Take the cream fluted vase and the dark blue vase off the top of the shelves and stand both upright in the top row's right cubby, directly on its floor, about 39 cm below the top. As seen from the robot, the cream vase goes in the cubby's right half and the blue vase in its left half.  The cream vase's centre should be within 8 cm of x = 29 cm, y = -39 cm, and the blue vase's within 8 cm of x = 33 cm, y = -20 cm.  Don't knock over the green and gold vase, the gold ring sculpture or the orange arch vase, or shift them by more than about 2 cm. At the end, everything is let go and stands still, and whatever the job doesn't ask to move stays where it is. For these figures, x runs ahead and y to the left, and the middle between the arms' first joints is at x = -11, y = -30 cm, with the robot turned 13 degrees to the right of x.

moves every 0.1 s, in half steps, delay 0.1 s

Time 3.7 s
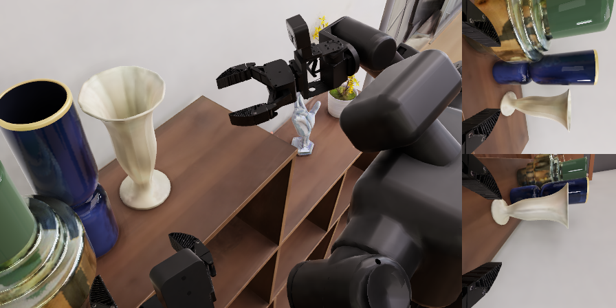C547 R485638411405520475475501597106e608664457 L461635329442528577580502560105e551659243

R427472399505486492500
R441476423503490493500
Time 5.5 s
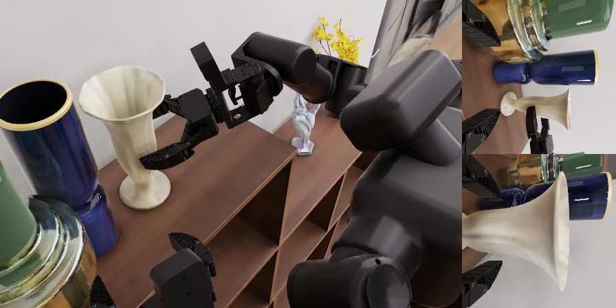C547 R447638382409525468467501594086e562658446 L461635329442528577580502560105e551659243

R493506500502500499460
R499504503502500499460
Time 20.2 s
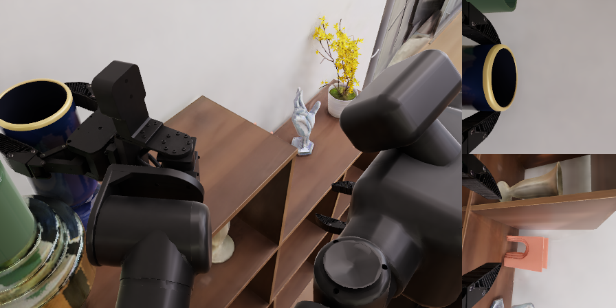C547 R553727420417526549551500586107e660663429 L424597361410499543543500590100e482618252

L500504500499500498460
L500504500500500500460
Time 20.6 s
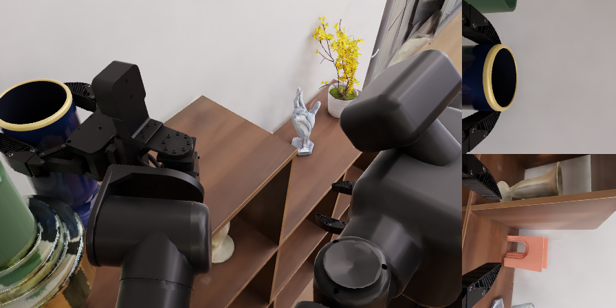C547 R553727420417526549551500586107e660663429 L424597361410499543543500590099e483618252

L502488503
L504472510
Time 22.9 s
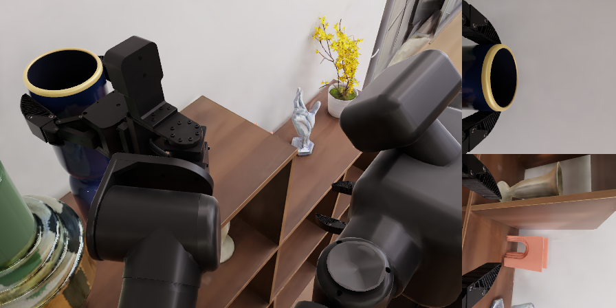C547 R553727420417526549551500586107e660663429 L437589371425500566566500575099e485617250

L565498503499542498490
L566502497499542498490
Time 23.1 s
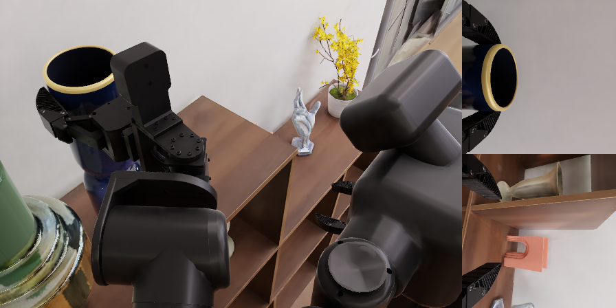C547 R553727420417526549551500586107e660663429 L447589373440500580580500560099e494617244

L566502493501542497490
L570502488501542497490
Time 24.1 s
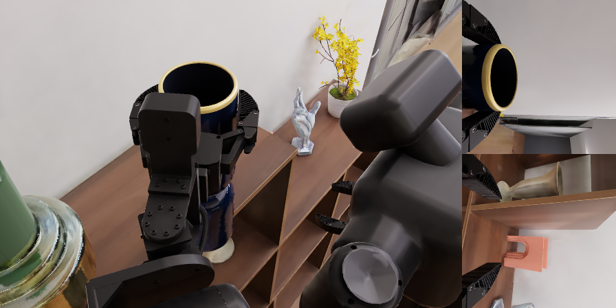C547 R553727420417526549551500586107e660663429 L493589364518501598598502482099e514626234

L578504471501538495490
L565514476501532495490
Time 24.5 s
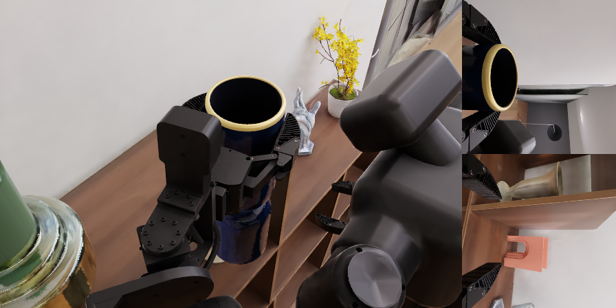C547 R553727420417526549551500586107e660663429 L507593359541502591591501459099e515629234

L533538496502526496490
L525560503500526493490
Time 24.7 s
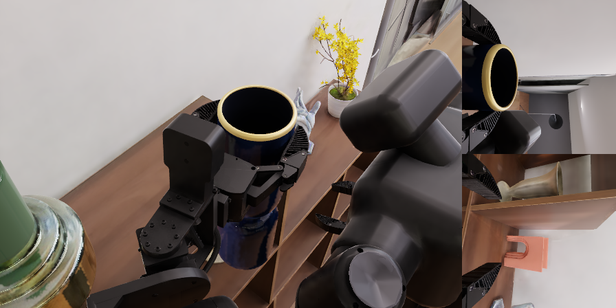C547 R553727420417526549551500586107e660663429 L511597358549502587587503451099e514630235

L521574508500524493490
L515586509499522491490
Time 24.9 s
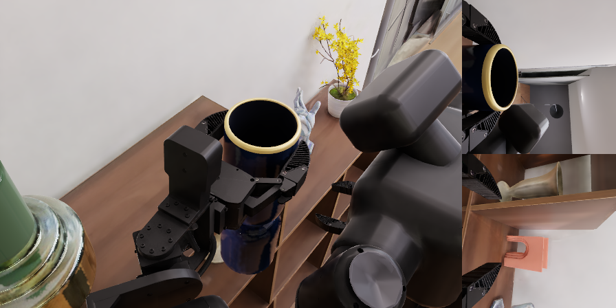C547 R553727420417526549551500586107e660663429 L512602359554502584584503446099e514631235

L514594508501520490490
L511596507500512488490
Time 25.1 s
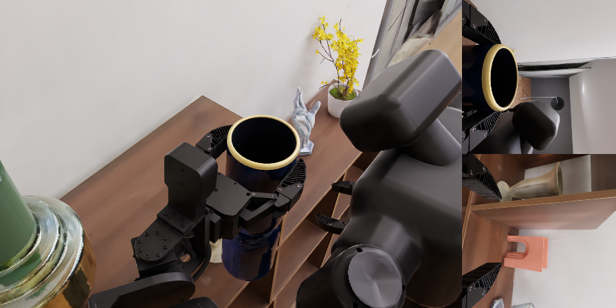C547 R553727420417526549551500586107e660663429 L514615360561503579579504439099e513632235

L511594507500508488490
L511594507499502491490
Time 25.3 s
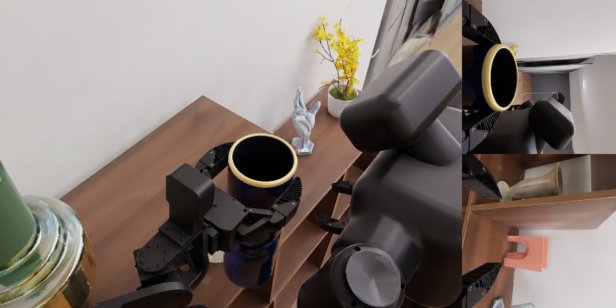C547 R553727420417526549551500586107e660663429 L514625361563503578578504437099e513633235

L512594509500498488490
L513596513500490488490e524520497
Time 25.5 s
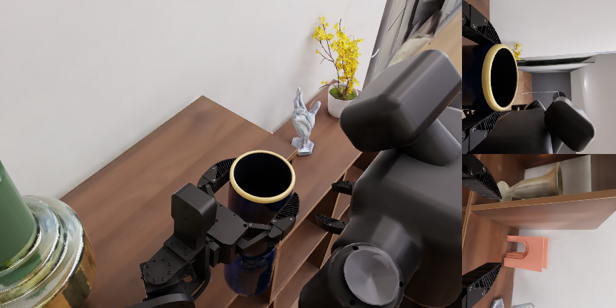C547 R553727420417526549551500586107e660663429 L515635362562503578578504438099e515634235

L511598514500484488490e530520496
L513596511501476490490
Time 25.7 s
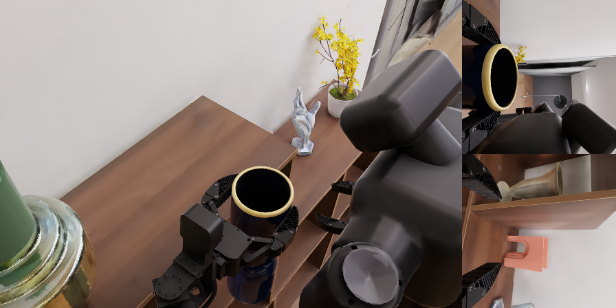C547 R553727420417526549551500586107e660663429 L515646363558503582582503442099e518636235

L517596508503468489490
L515588502503464489490
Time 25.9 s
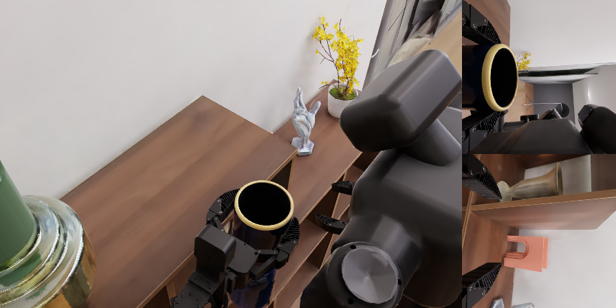C547 R553727420417526549551500586107e660663429 L516654364551503586586504449099e522637234

L513576499503462489490
L504568495503458489490
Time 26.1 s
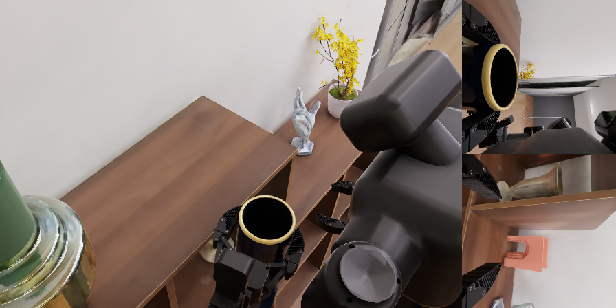C547 R553727420417526549551500586107e660663429 L516664364539503592592504461099e530639234

L500562493504458488490
L489556493504456491490
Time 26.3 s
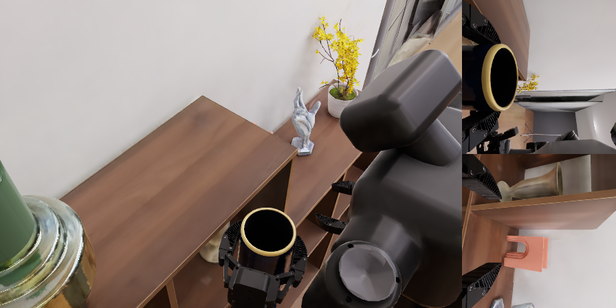C547 R553727420417526549551500586107e660663429 L516674363521502598598503479099e543641235

L480554494505454492490
L469542495506454494490
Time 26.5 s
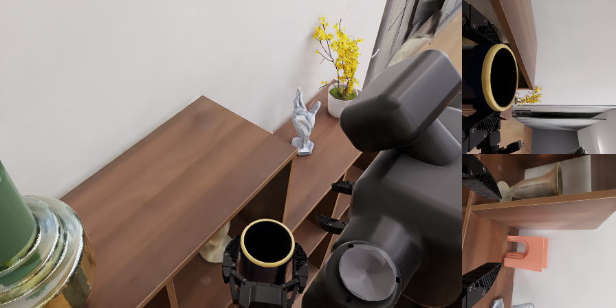C547 R553727420417526549551500586107e660663429 L513680362505502600600503495099e552643237

L461536498505454492490
L452520506506458494490
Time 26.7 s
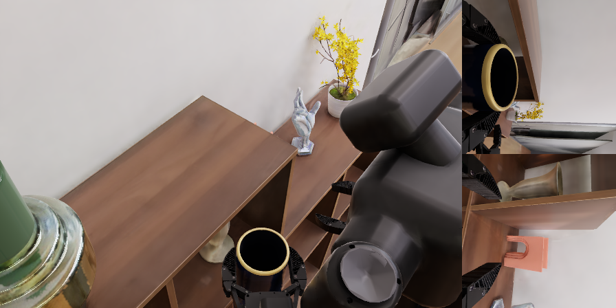C547 R553727420417526549551500586107e660663429 L510684362493502600600502507099e558645239

L451510511505462497490
L439500523505464497490
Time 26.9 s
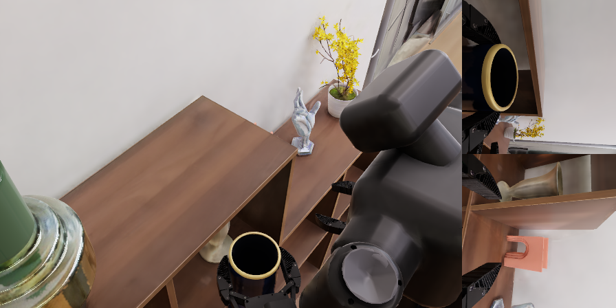C547 R553727420417526549551500586107e660663429 L504688362475502597597502525099e566648244

L432496530505464497490e510544524
L420482542506464499490e491558524
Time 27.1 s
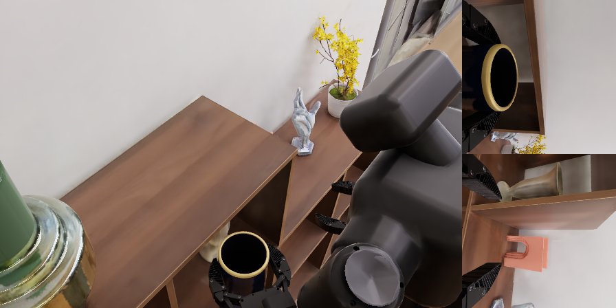C547 R553727420417526549551500586107e660663429 L496690364462502592592502538099e568653247

L416478551506466499490
L414478555509468499490
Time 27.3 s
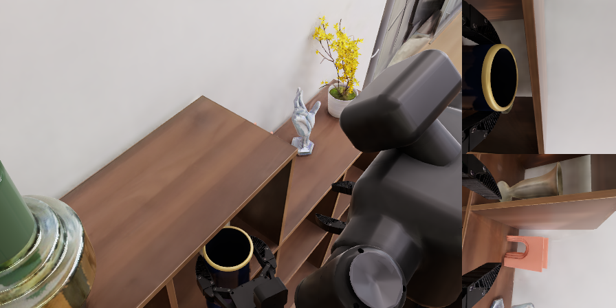C547 R553727420417526549551500586107e660663429 L487690369450503587587502550099e568660251

L415478557509468499490e463590546
L426484552507472500490e445580536
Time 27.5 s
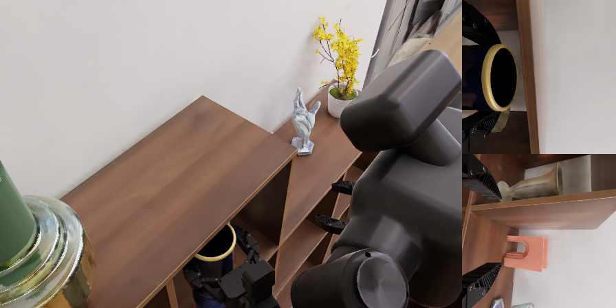C547 R553727420417526549551500586107e660663429 L477690373439502579579501561099e565669256

L444492551505480501490
L461502540506486499490
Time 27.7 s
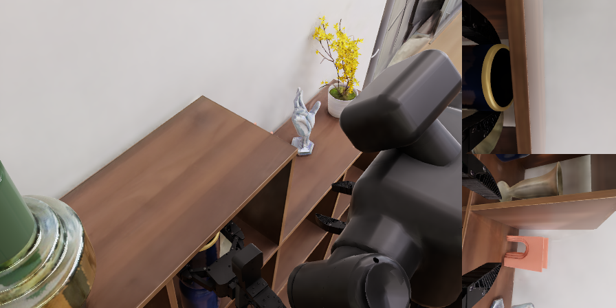C547 R553727420417526549551500586107e660663429 L470690377433501574574502567099e561676260

L473508528506490499490e458536519
L492516517e450518495
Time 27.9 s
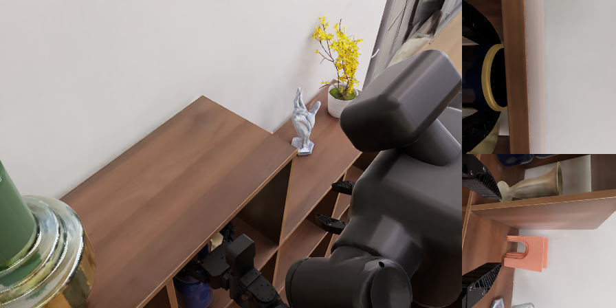C547 R553727420417526549551500586107e660663429 L467691379430501572572501570099e559679263

L506520513
L510510508
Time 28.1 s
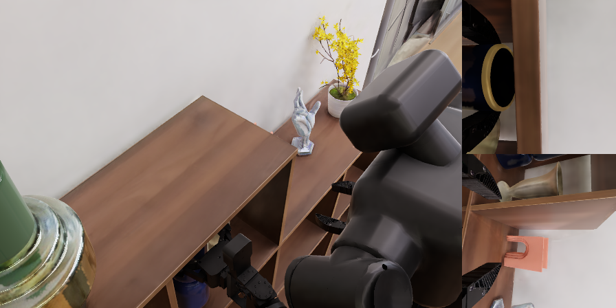C547 R553727420417526549551500586107e660663429 L466694380429500571571502571099e554681263

L505498504
L505496504
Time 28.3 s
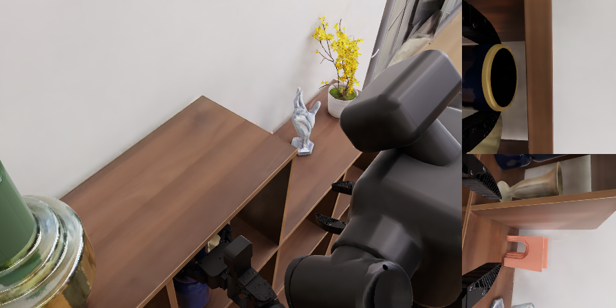C547 R553727420417526549551500586107e660663429 L466695381430500571571501570099e554681263

L507496503
L507496503
L507496503
L507496503
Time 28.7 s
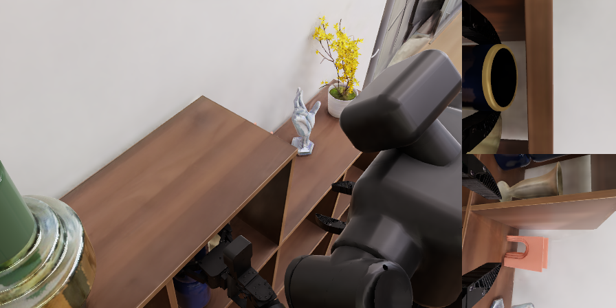C547 R553727420417526549551500586107e660663429 L466695381430500571571501570099e554681263

L504496502
L503496501
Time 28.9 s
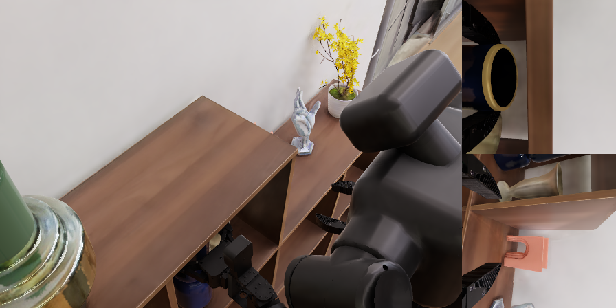C547 R553727420417526549551500586107e660663429 L467695381430500571571500570099e554681263

hold
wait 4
L500500500500500500514
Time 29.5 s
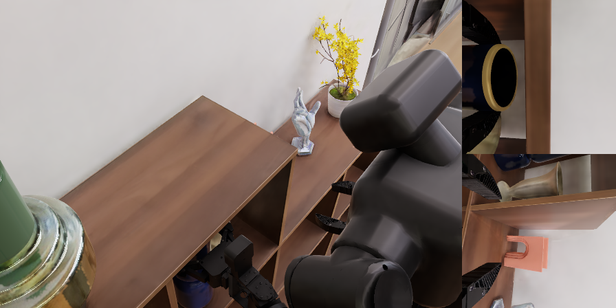C547 R553727420417526549551500586107e660663429 L467694381430500571571500570099e554681263

L499500498500500500506
L499500498500500500505e485498491
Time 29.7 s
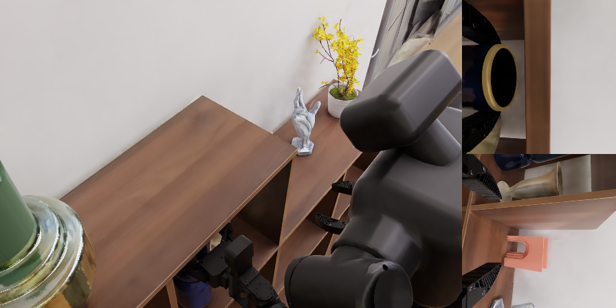C547 R553727420417526549551500586107e660663429 L467692381430497571571499570101e554681262

L501518497e485498491
L514518489
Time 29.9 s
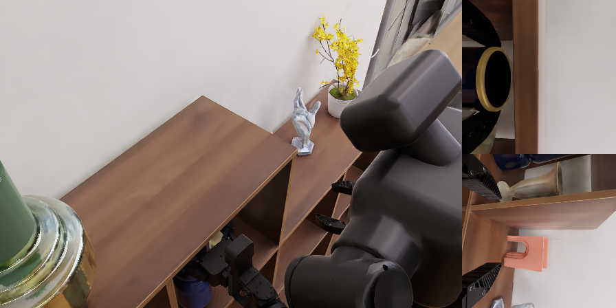C547 R553727420417526549551500586107e660663429 L467693381430498571571500570105e553681262

L525512475
L540508459
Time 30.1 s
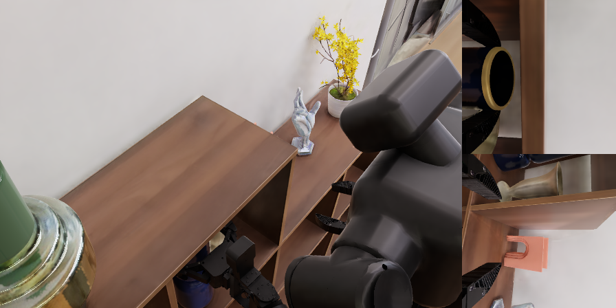C547 R553727420417526549551500586107e660663429 L469693380430498571571500570105e554679260

L548506447
L555510441e517436447
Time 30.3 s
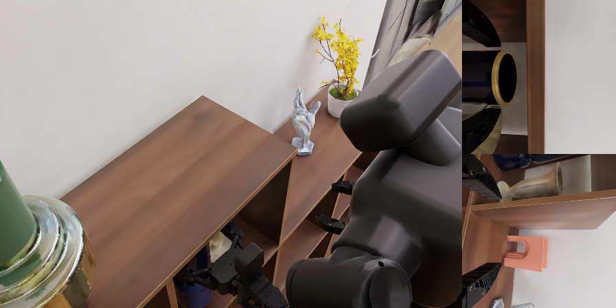C547 R553727420417526549551500586107e660663429 L474693374430498571571500570105e556674256

L557510440e517432452
L550510451
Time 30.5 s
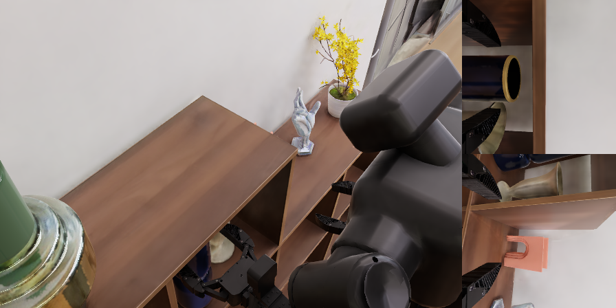C547 R553727420417526549551500586107e660663429 L480693368430498571571500570105e559668252

L539512460
L520510476
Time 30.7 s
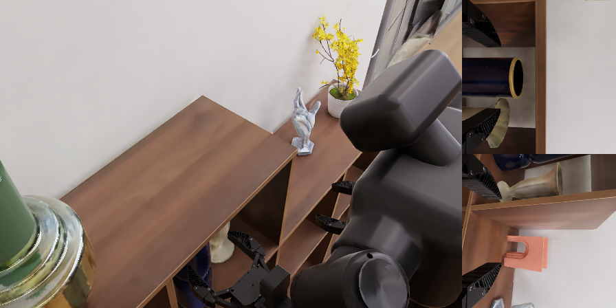C547 R553727420417526549551500586107e660663429 L483693366430498571571500570105e560664249

L507508489
L500504496
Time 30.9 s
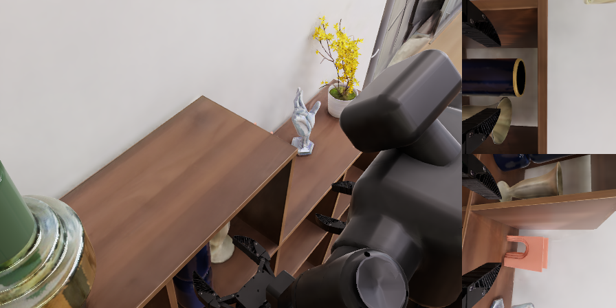C547 R553727420417526549551500586107e660663429 L484694364430499571571500570105e561662248

L501504497
hold
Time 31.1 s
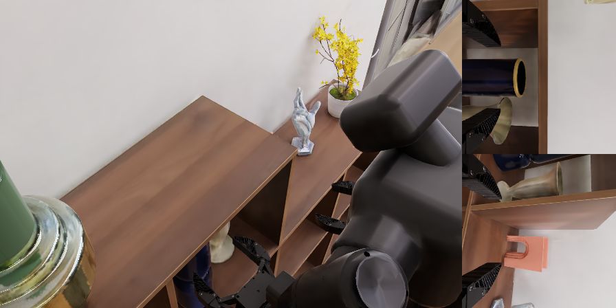C547 R553727420417526549551500586107e660663429 L484694364430499571571500570105e561662248

hold
hold
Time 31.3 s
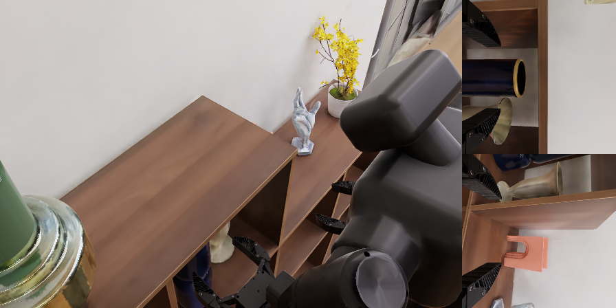C547 R553727420417526549551500586107e660663429 L484694363430499571571500570105e561662248

hold
hold
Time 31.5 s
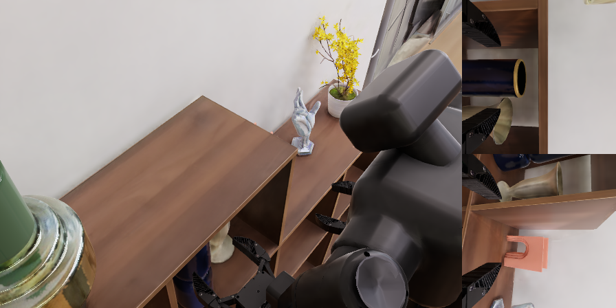C547 R553727420417526549551500586107e660663429 L484694363430499571571500570105e560662248

hold
hold
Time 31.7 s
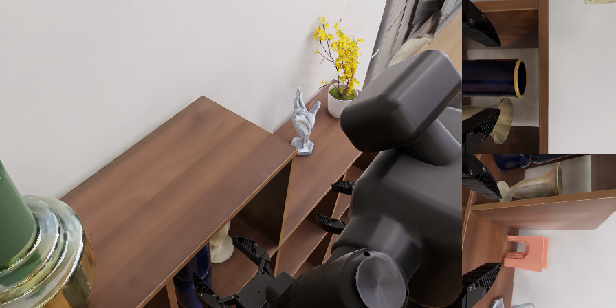C547 R553727420417526549551500586107e660663429 L484694363430499571571500570105e560662248

hold
hold
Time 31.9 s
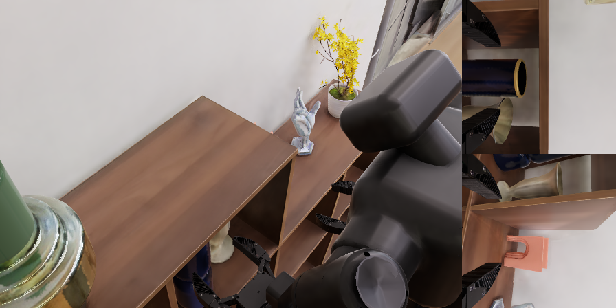C547 R553727420417526549551500586107e660663429 L484694363430499571571500570105e560662248

hold
hold
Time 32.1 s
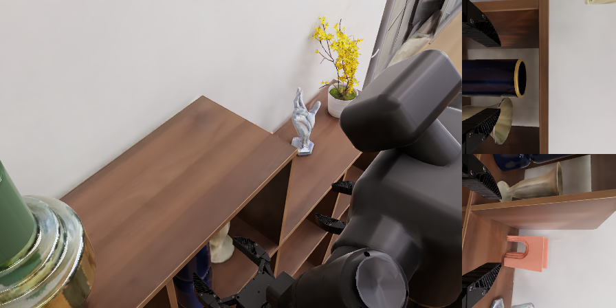C547 R553727420417526549551500586107e660663429 L484694363430499571571500570105e560662248

hold
hold
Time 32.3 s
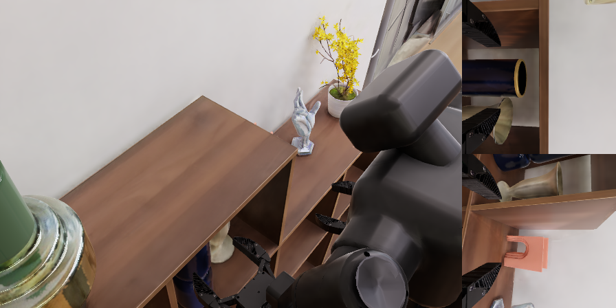C547 R553727420417526549551500586107e660663429 L484694363430499571571500570105e560662248

hold
hold
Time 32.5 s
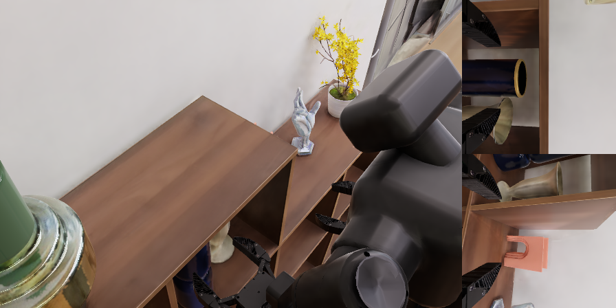C547 R553727420417526549551500586107e660663429 L484694363430499571571500570105e560662248

done
